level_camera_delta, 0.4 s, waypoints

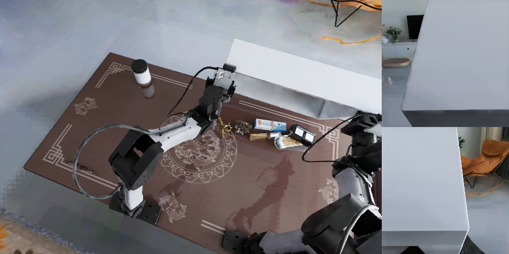R 579 546 314, 35 -1 94, 93 7 -35, 15. L 131 527 479, 35 -9 93, 94 4 -34, 14. Camera 828, 0 91 42, 100 0 0

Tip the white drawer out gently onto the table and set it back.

R499463502500500496485 L500484504493501502486
